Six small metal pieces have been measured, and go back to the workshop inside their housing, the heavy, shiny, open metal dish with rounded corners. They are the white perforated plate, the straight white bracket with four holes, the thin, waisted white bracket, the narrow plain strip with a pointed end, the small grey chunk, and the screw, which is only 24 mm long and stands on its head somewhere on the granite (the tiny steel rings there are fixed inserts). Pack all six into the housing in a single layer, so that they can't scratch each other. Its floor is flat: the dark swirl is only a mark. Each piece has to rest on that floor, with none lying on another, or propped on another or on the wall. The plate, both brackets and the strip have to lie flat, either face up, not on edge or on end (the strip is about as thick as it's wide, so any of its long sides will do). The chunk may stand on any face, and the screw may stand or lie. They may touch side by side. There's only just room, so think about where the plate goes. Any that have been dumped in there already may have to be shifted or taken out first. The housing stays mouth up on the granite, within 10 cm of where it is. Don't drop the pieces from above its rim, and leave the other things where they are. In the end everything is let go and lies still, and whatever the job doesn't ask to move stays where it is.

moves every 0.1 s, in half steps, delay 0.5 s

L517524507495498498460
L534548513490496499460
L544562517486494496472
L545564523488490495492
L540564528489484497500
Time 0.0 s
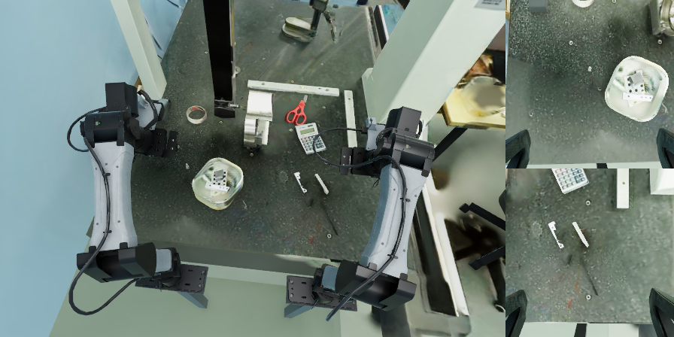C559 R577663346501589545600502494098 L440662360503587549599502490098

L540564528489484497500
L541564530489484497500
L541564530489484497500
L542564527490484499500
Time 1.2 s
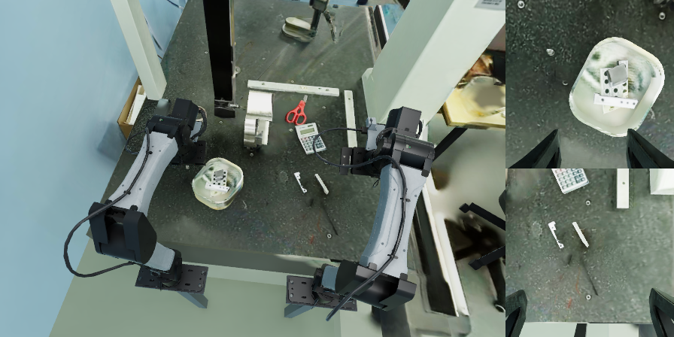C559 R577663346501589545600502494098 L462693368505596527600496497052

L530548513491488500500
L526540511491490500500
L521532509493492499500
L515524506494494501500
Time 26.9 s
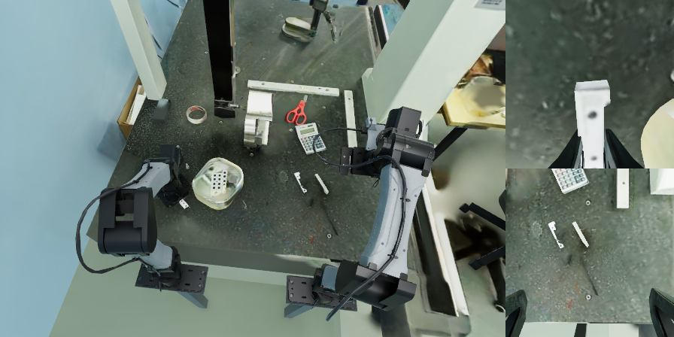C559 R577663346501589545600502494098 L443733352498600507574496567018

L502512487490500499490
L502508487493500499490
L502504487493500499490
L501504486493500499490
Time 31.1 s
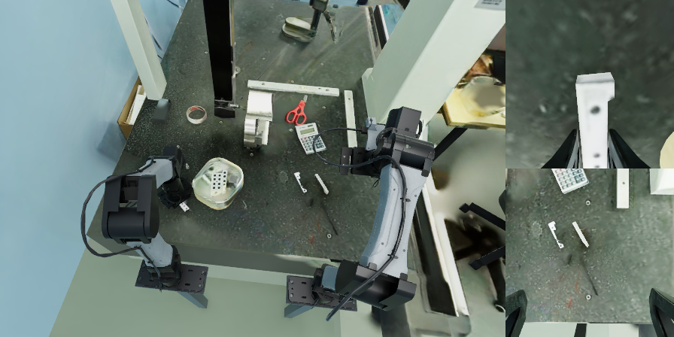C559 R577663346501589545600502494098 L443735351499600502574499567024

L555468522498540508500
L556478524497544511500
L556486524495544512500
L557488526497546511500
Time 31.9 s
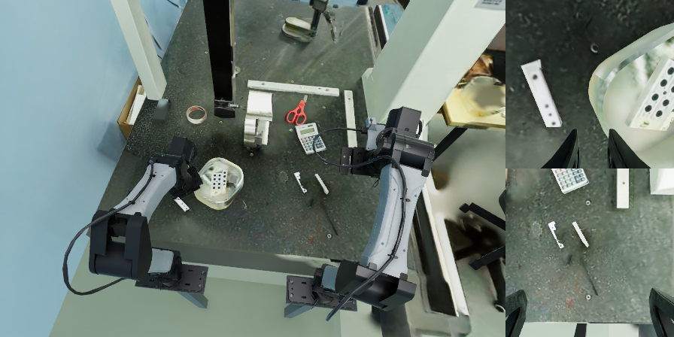C559 R577663346501589545600502494098 L457718356503598521590488543024

L534490520503530505500
L531488519502528504500
L537490521502528504500
L530490518502524504500
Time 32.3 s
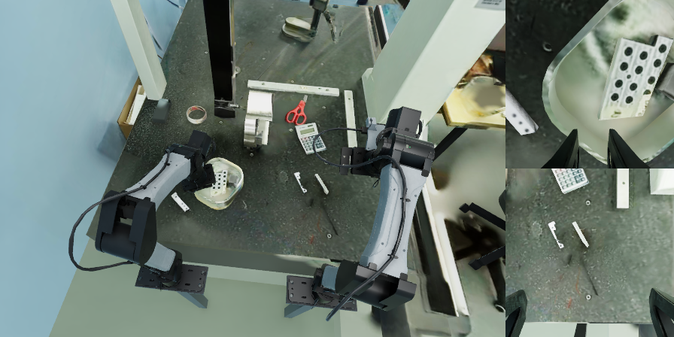C559 R577663346501589545600502494098 L467718359504598518598492520024

L520498516501516502500
L510502515499510503500
L506506515499506503500
L506508515498504501500
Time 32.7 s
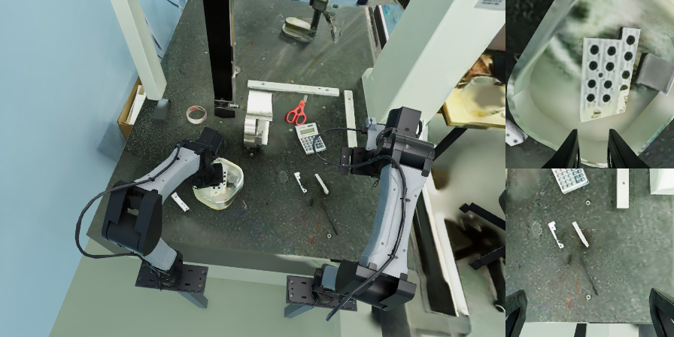C559 R577663346501589545600502494098 L472717361505599516600494506024

L507508517498502501500
L505504518
L506498515
L505494513
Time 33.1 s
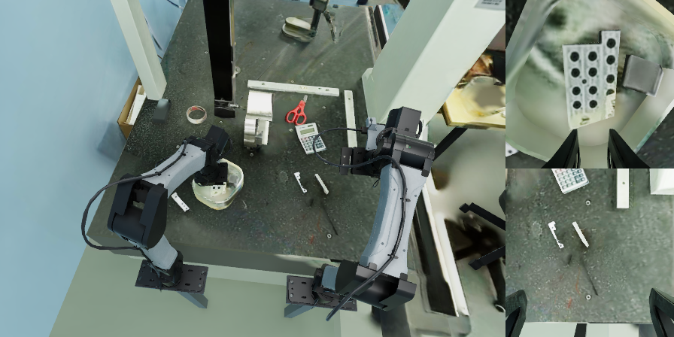C559 R577663346501589545600502494098 L474719362504599514600496500024

L505492513
L505492513
L505492513
L505492513
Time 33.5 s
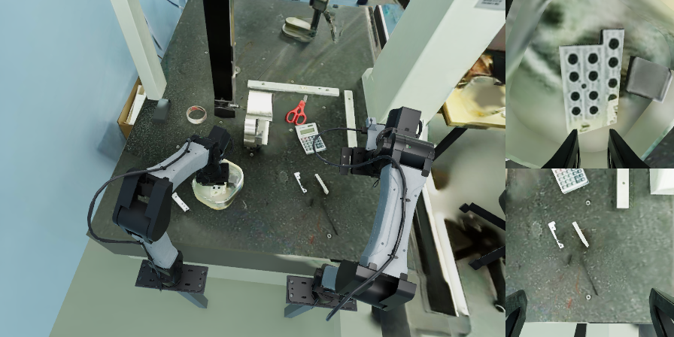C559 R577663346501589545600502494098 L475721363503599511600497500024

L504492511
L502496508
L500498504
hold
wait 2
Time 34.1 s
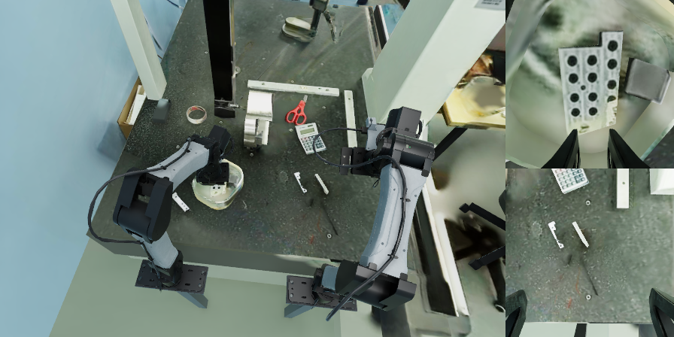C559 R577663346501589545600502494098 L475721364503599512600497500024

hold
L500508500496500502540
L502518499495500503540
L501524497491500505521
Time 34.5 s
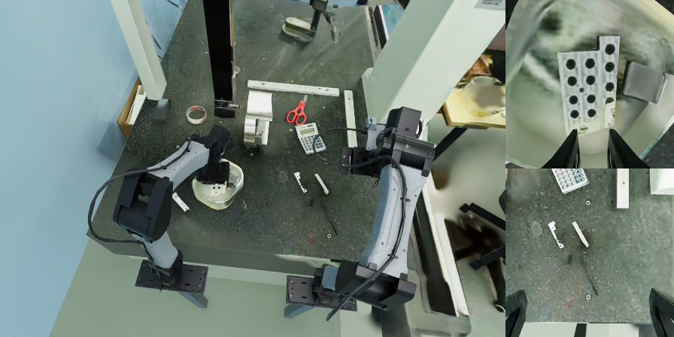C559 R577663346501589545600502494098 L475720364503599512600497499024

L498526496491498505500
L499526498491500505500
L499526498491500505500
L499524498491500505500
L499516498495500503500
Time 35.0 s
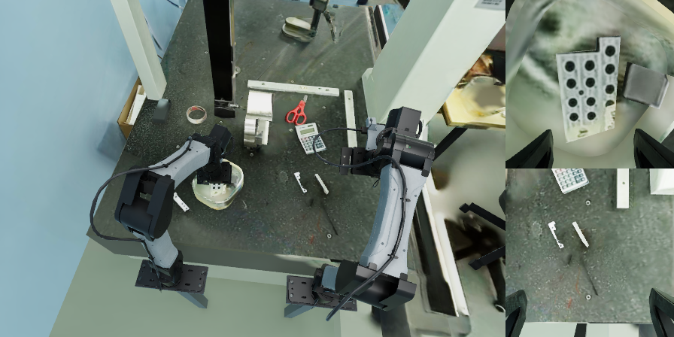C559 R577663346501589545600502494098 L475723364502599510600498499063

L499514498496500502500
L499514498496500502500
L499518498495500503500
L499516498495500503500
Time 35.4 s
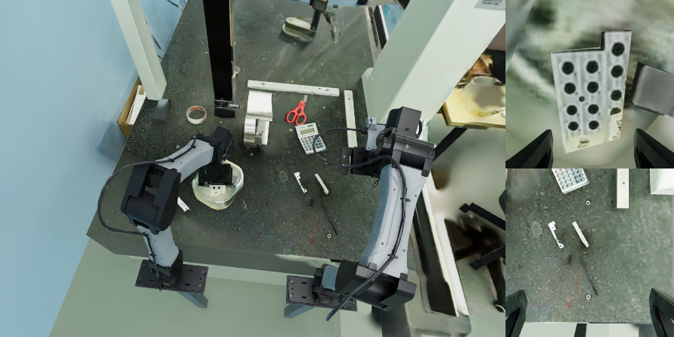C559 R577663346501589545600502494098 L475727364500600505600500499063

L500514500
L500512500496500502500
L500508500
L499506498
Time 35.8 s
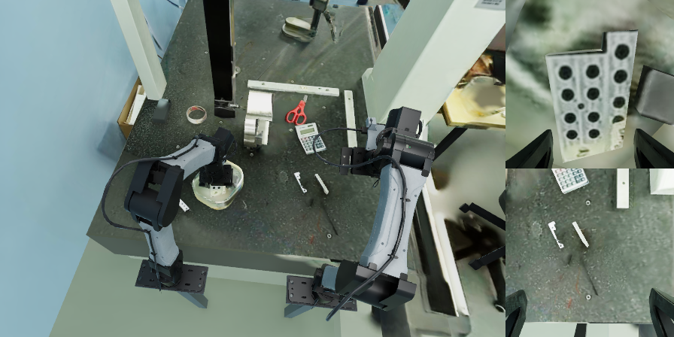C559 R577663346501589545600502494098 L475729364499600503600501499063

hold
hold
hold
hold
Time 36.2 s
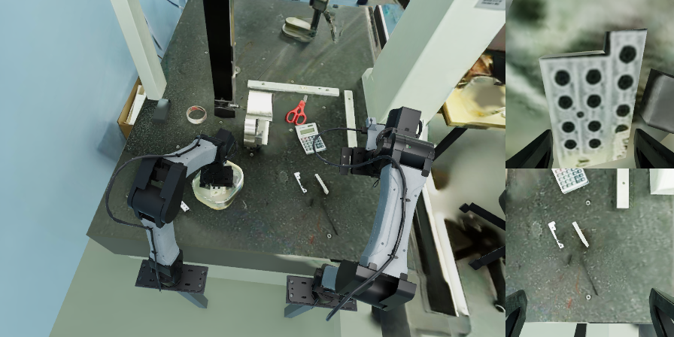C559 R577663346501589545600502494098 L475731364499600501600501499063

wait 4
L499502498499500503476
L498502496498500501476
L499500498498498501486
L499500498498498501486
L499500498498500501486
